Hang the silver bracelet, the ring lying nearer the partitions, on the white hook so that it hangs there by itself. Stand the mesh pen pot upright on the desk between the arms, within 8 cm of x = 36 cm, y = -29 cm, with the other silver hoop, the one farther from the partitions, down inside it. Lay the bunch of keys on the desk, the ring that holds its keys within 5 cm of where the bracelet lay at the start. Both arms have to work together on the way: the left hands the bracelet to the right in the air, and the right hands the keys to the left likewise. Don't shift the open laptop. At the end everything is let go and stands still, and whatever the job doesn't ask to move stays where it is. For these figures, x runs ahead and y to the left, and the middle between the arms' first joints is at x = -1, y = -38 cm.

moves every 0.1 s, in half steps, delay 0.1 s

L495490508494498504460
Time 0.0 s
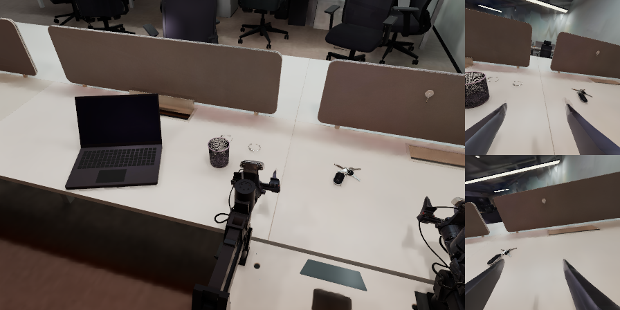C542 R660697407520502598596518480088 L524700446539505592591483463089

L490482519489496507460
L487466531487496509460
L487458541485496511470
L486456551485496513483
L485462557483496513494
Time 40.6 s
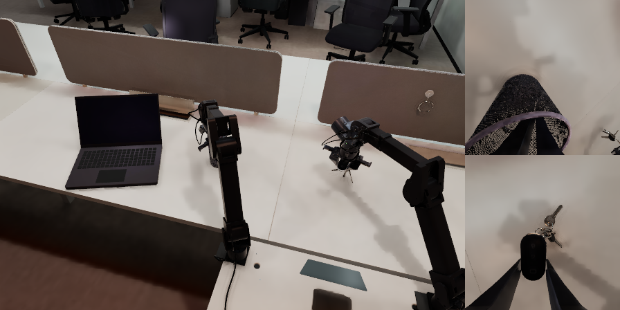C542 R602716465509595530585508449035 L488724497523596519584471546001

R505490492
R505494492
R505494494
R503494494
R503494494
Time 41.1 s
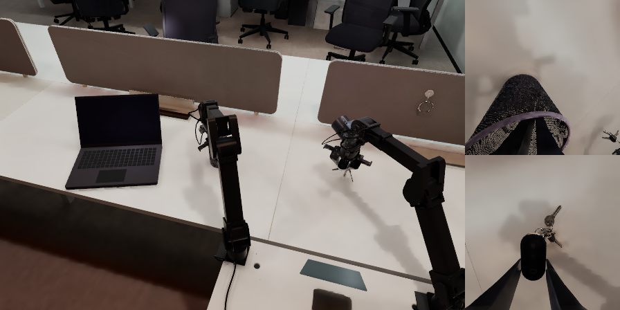C542 R602716465509595530585508449035 L488724497523596519584471546001

R505496492
R505498492
R505498492
R505496494
R505496494
R505496492
R505496492
R503496494
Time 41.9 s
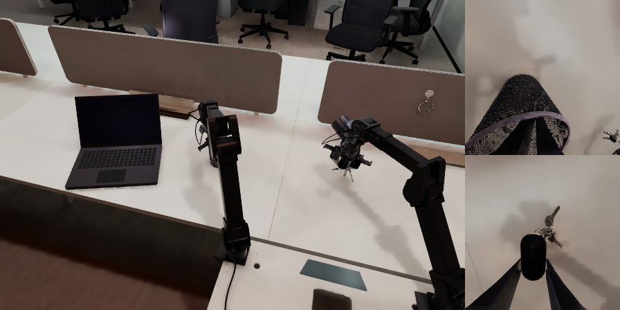C542 R602716465510595530585508449035 L488724497523596519584471546001

R503496494
R505496494
R505498492
R503496494
R503496494
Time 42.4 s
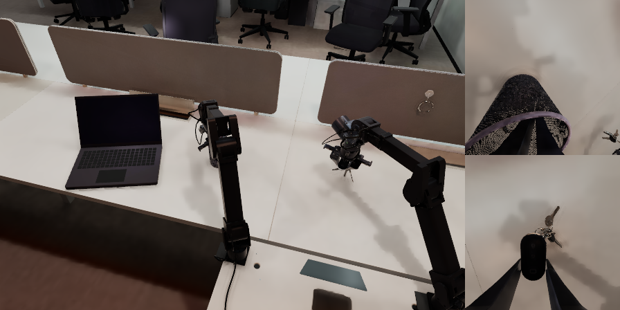C542 R602715465509595530585508449035 L488724497523596519584471546001

R503496494
R503496494
R505496494
R498496498500500506490 L500500500500500500514
R490494505503502514490 L500500500500500500509
R481490512504504524490 L500500500500500500505
R481486518506506530490
R479486518507506534490
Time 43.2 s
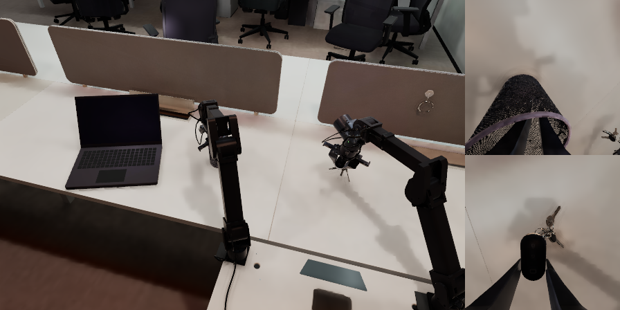C542 R599715467497594533583521447035 L488724497523596519584471546009

R477484518507506534490
R476484520507506534490 L496482496
R475484518505506534490 L491462493
R477484516505504532490 L487442487
R481482514504502530490 L486428481
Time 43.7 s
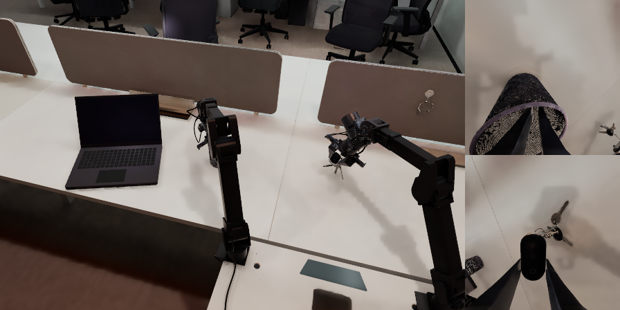C542 R594713472474589537571544445035 L486719496523596518584471547009

R483482511504502524490 L486428481
R481480514504502528490 L515442489500502494500
R479480516505504532490 L540452495501504486500
R477478518507502536490 L564462497500506480500
R475474518507502536490 L572470498498504476500
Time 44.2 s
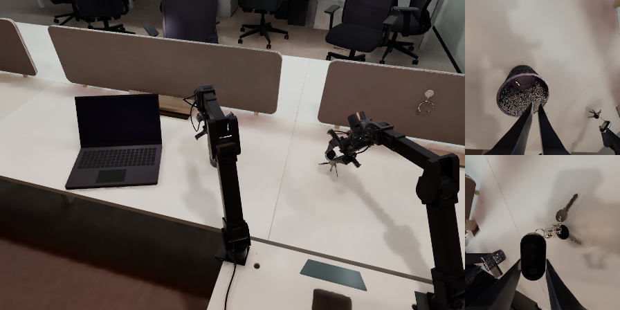C542 R590711476457580541558560444035 L490706495529594519583465544009

R475472516507502536490 L574474498496504474540
R475470516507502538490 L572478500496504474540
R475470516507500538490 L574484498496504474540
R475468516507500538490 L574484498494504474522
R475466512507500538490 L576484498494504472509
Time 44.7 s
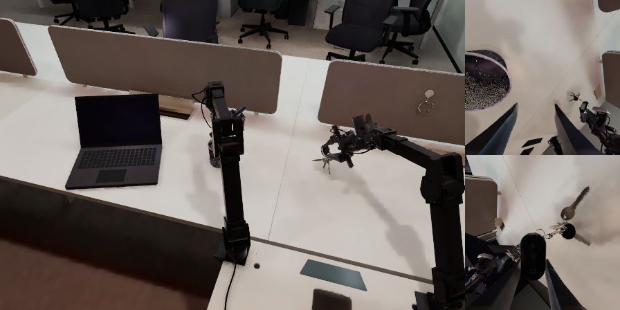C542 R585708480438564546537575445035 L507700495547587516576451542062

R477464512507498538490 L576484498494504472500
R479462512507498538490 L576484496494506472500
R479462510507498538490 L576484496494506472500
R478464506507498538490 L574484496494506472500
R478462506507496538490 L574484496494504472500
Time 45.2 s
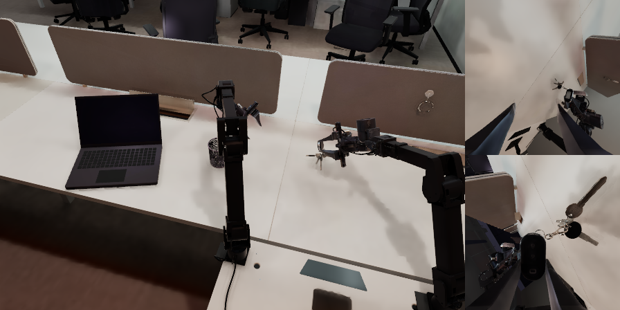C542 R580703482423542548514584448035 L524697494565576509567438541063

R480462506507496536490 L576484496494504472500
R482464505509496535490 L576486496492506473500
R484474503505496534490 L576484494492506473500
R484478503505496532490 L574486494492506473500
R486476501505496532490 L576482494494506472500
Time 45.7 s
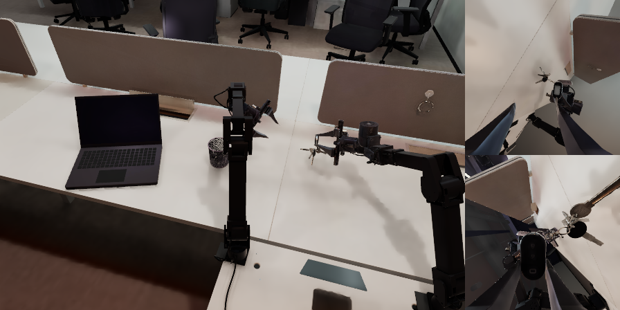C542 R577697484415518549491587452035 L541694493579562502555428542063

R486476499507496532490 L576484494492506471500
R490482499504496520490 L548490496494504480500
R492484499503496518490 L540490495495504482500
R492484499503496518490 L542490495493504483500
R492486499505496518490 L548490494492504481500
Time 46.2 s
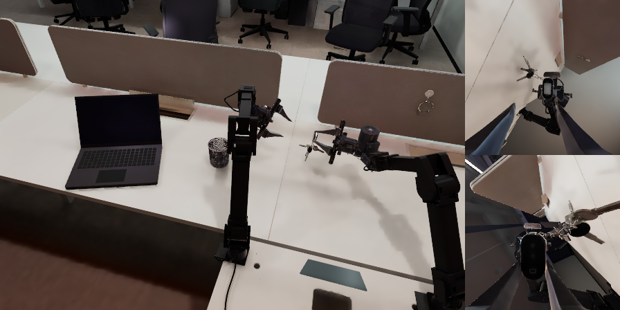C542 R575693485412501548476585454035 L553691492587549497545422543063

R492492497503498512490 L534492495495504486500
R492494497503498510490 L524492496497502490500
R492494497503498510490 L524492496497502490500
R494494499503498508490 L524492496497502488500
R494494499503498508490 L524490494497502488500
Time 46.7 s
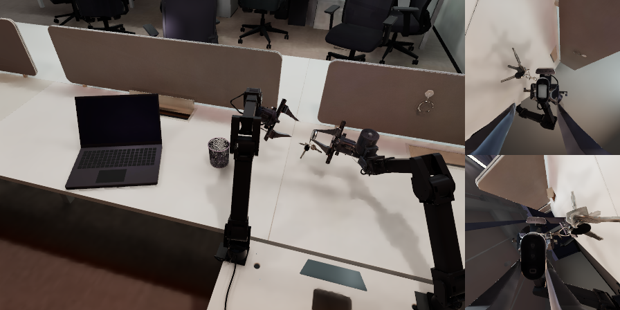C542 R574692485412493547469583454035 L559691491590542494540420544063

R494494499503498508490 L520492496497502490500
R494494497503498508490 L520488496497502492500
R496492498502498506490 L520488494497504492500
R496494498502498506490 L518490495499502492500
R496496500 L512494497499502492500
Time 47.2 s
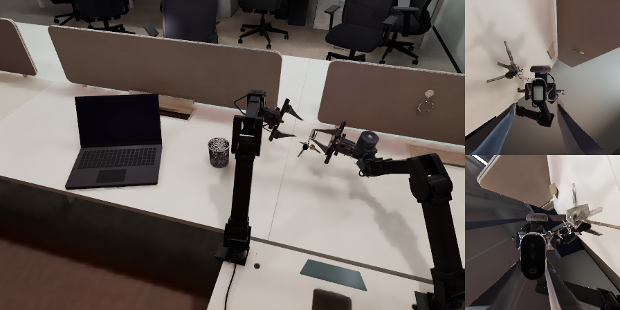C542 R574691484412488546465582454035 L563690491592538492537419545063

R496496498 L506494498
R496496498 L504490498
R496496498 L504492498
R496498498 L504494498
R496498498 L504494498
L504494498
L504494498
L504494498
L504494498
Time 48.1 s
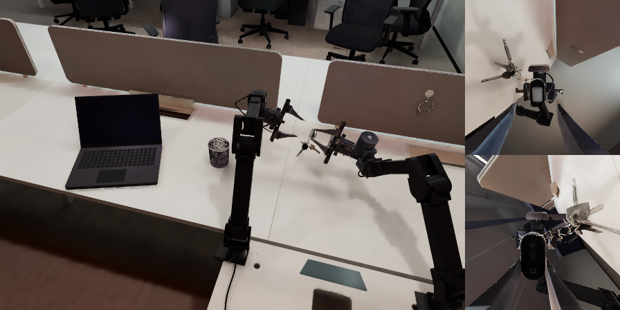C542 R573691484412488546465582454035 L563690491593537492537419545063

L504494498
L502496498
L502496498
hold
L522510498
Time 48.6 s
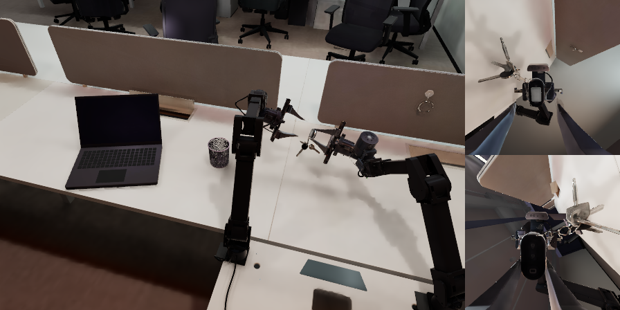C542 R573690484412487546465582455035 L563689490593536491536418545063

L538520499
L544522498500500502500
L530512502
L520508504
L518508502
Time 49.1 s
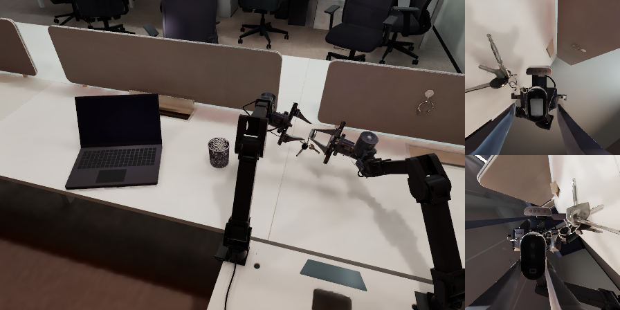C542 R573690484412487546465582455035 L572694490593535490536419546063

L518508501
L516506501
L508504503
L508504503
L510506501
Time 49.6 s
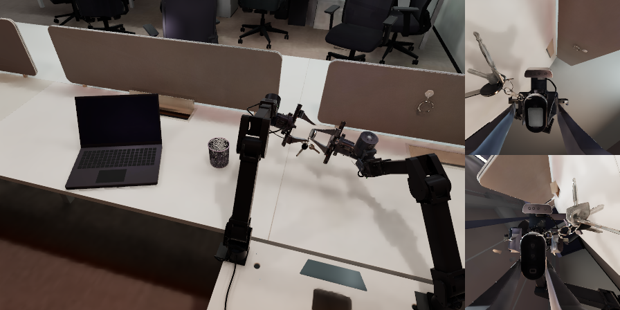C542 R573690484412487546465582455035 L575695490593535490536419546063

L510506501
L508504501
L506504503
L504502502502498502460
L500500502502498502460
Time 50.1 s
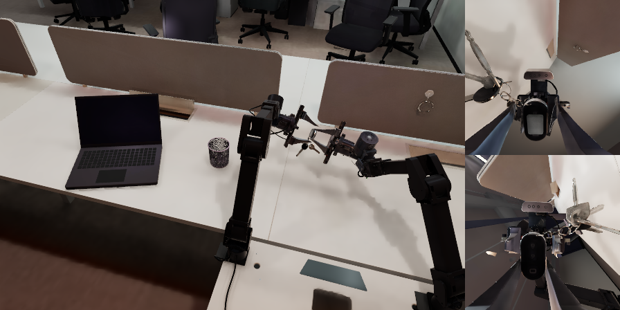C542 R573690484412487546465582455035 L578696489593535490536419546050

L498500502502498504460
L498500502502498504466
L498500502502498504466
L498500502502498504466
hold
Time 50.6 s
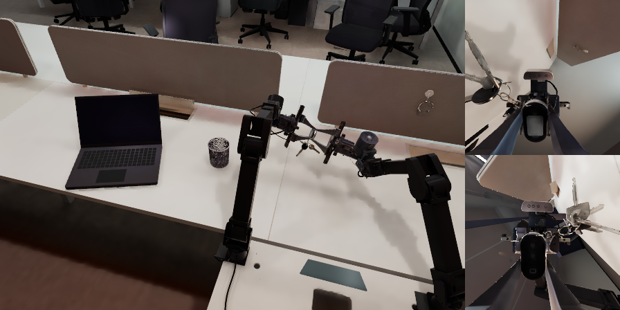C542 R573690484412487546465582455035 L578696489593535490536419546035

hold
hold
L498502502
hold
hold
hold
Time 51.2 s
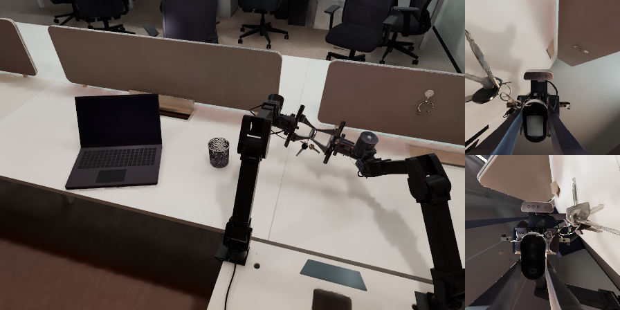C542 R573690484412487546464582455035 L577696489593536491536419545035

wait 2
R502502500500500500522
R502500500500500500522
R500500500500500500518
L502492498500502494490
L502490498499502492490
L504490498499502492490
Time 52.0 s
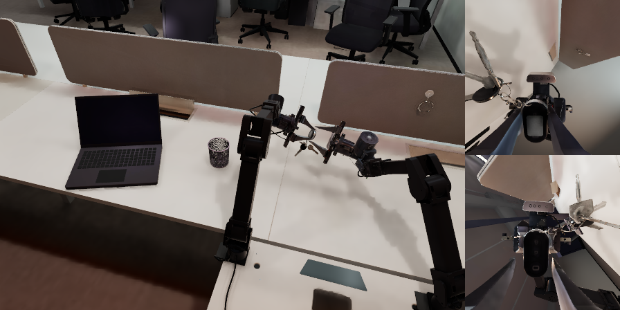C542 R573690484412487546465582455055 L577697490592539492538420546035

L504490496500502494490
R510502495 L504490496500504494490
R517504491 L502490496500504494490
R540506479 L493494507508502497490
R560498469 L485498517514500501490
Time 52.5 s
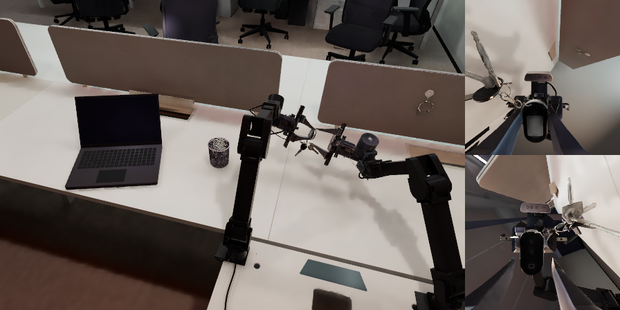C542 R576693482412488546465582454055 L577697490592539492538419545035

R548492476 L487500515512498503490
R546492470505504492500 L482506520517498507490
R549496460508508481500 L476508526521498508490
R549496462510508479500 L478506526521498508490
R553500465512512475500 L470510531523498512490
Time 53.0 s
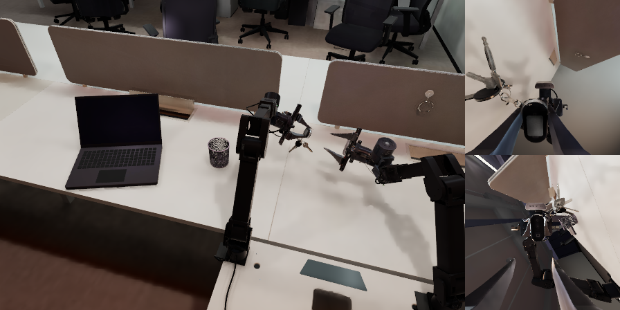C542 R589691475413493549470587460055 L571698495589545501542416535035

R555508457513514467500 L465514535527498516490
R556504453515518463500 L459516538530498518490
R557504457517520460500 L453518540530498520490
R555508459515520461500 L453518540528500522490
R555510459515518461500 L453516538528500522490
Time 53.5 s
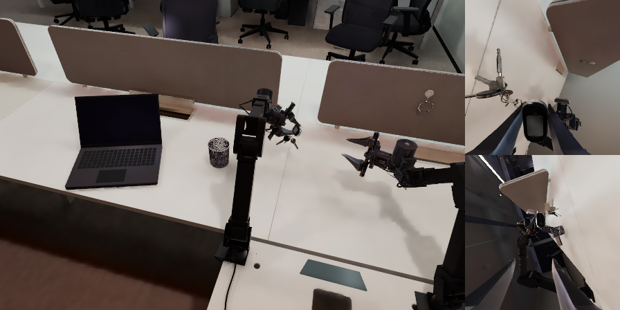C542 R602691464421509560491596473055 L562701504581557514555418517035

R555510459515518461500 L453518536526502524490
R553510459515518461500 L451518536526502524490
R551510460515518461500 L449518534524502524490
R553508459513520461500 L447518533522502524490
R553508459513520461500 L446518531522504526490
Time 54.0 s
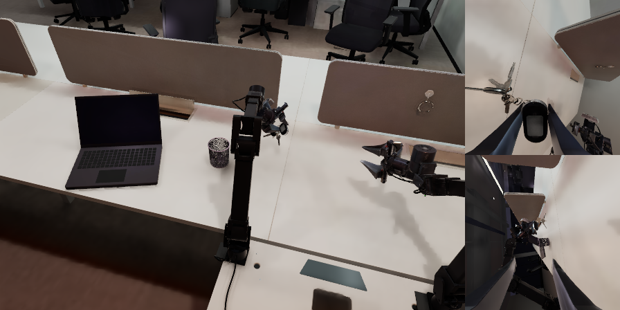C542 R614691454436522573518597486055 L549705511569568525570428503035

R553510459513520461500 L446518529520504526490
R553510459513518461500 L446518529518506527490
R553510459513518461500 L444520529518506527490
R551508460513518461500 L442520525516506527490
R551508460513520461500 L442520523514506529490
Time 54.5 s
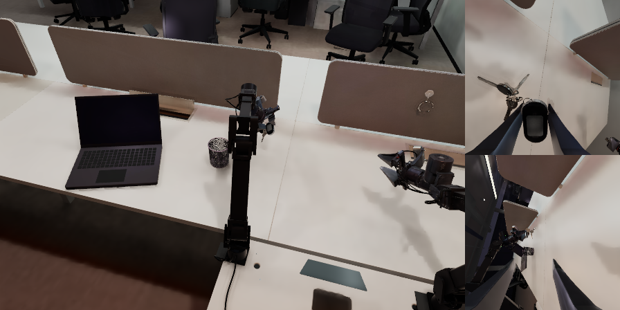C542 R626691444455529585545589493055 L536708517554577534583445491035

R551508462513520461500 L444520523512506529490
R553510461513520461500 L444522521510506529490
R553508459513520461500 L441524519508506527490
R551508460513520461500 L441524517508506527490
R551506462511520461500 L441526517506508530490
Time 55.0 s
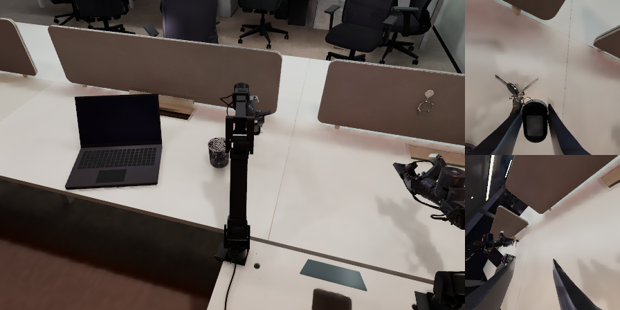C542 R637690434477527594569572496055 L522713521537585538593466484035

R551508462511520461500 L443526515504508530490
R551508462511520461500 L445532513502508528490
R551508462511520461500 L443534511500508526490
R551504462513520461500 L447540508498508526490
R551504462513518461500 L450544506496508524490
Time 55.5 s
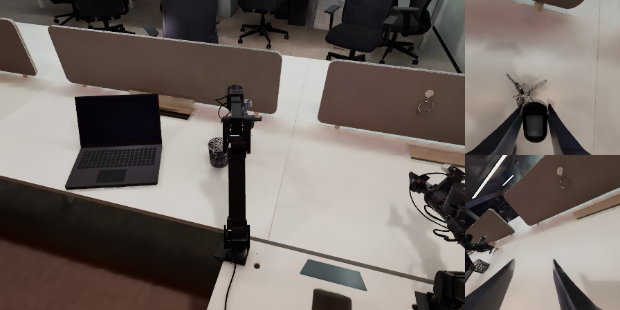C542 R649690425499519598587549491055 L509720523521591537597487478035

R532502477508512475500 L470530504497506516490
R526502480506510479500 L480530502495504512490
R528502478508512479500 L482532503495504510490
R530502475508512477500 L480538502493504511490
R521502486505508486500 L486530499495502506490
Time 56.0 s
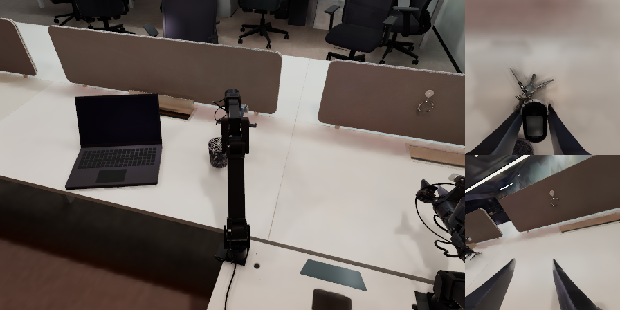C542 R656689418511510599594532486055 L504726524512593534596497474035

R517504491503506488500 L490530495492500505490
R515504489503506490500 L493532493492500505490
R513502489503506490500 L493532493492500505490
R513502489503506490500 L493536493492500505490
R515504491503506490500 L493540491490500503490
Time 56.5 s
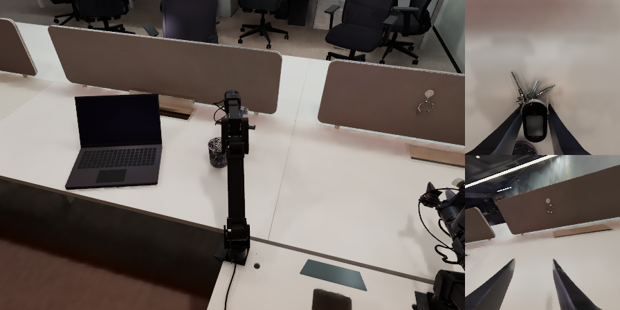C542 R659689416516505599596524483055 L503728525510594533596499473035

R515504491503506490500 L491546489488498503490
R511502491503504492500 L491548487486498503490
R505502494502502496500 L493536487490498503490
R502504498 L493534487490498503490
R500506500 L495534486490498503490
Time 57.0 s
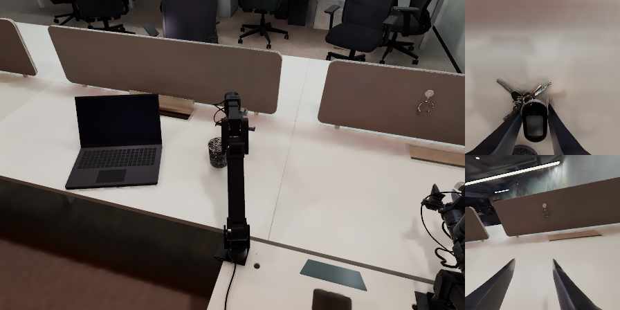C542 R662688414520501598596518480055 L502730525510594532596499472035

R500508500 L495534486490498503490
R500508500 L495534486490498503490
R500508502 L495534486490498503490
R500506502 L495534486490498503490
R500506500 L495534486490498503490
R500506500 L495534486490498503490
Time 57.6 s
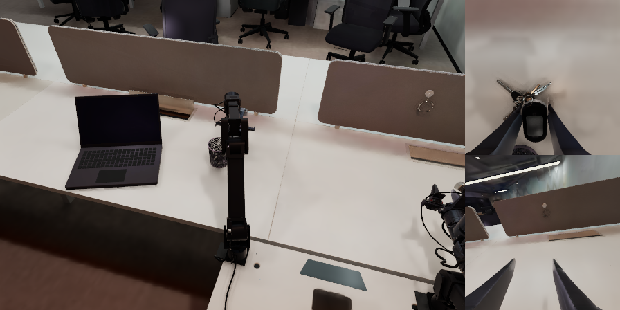C542 R662689414520501598596518480055 L502730525510594532596499472035

R500506500 L495534486490498503490
R500506500 L495534486490498503490
R500506502 L495534486490498503490
R500508502 L495534486490498503490
R500506500 L481518494494498500490
R500504500 L470500498500498500490
R500506500 L464508499
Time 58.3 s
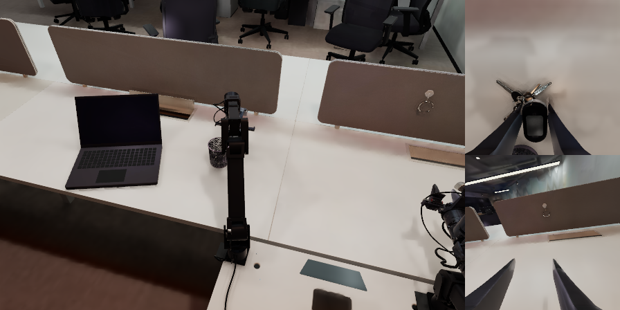C542 R662688414520501598596518480055 L500730525509594532596500473035

R500508502 L470516502
R500508502 L482516505502502498490
R500506500 L491518507
R500504500 L493516507
R500506500 L488516505502500498490
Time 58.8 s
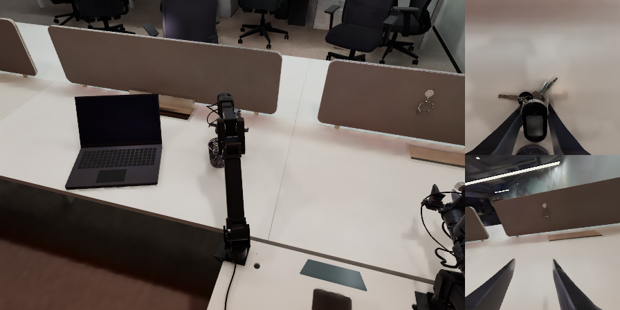C542 R662688414520501598596518480055 L495731525509594533596500473035

R500508500 L486518503
R500508502 L486518503
R500508502 L490518499
R500506500 L496518496
R500504500 L498516496
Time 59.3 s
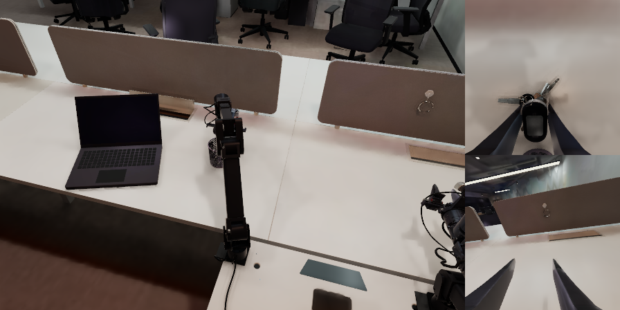C542 R662689414520501598596518480055 L493732527510593535596500473035

R500506500 L498516496
R500508502 L500518496
R500508502 L500516496
R500506500 L500516496
R500504500 L498518496
R500506500 L500518496
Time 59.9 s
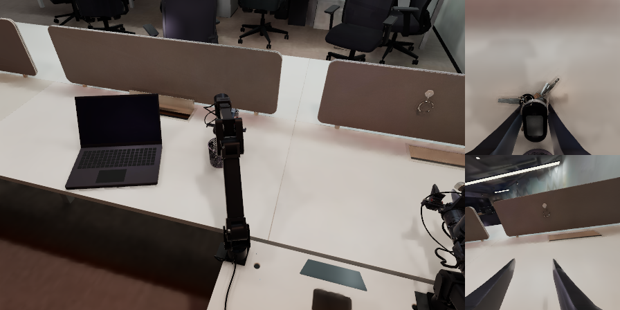C542 R662688414520501598596518480055 L493732527510593535596500473035

R500508500 L500516496
R500508500 L500516496
R500508502 L498518496
R500508502 L498516496
R500506500 L500516496
R500504500 L500516496
R500506500 L500518496
R500508502 L498518496
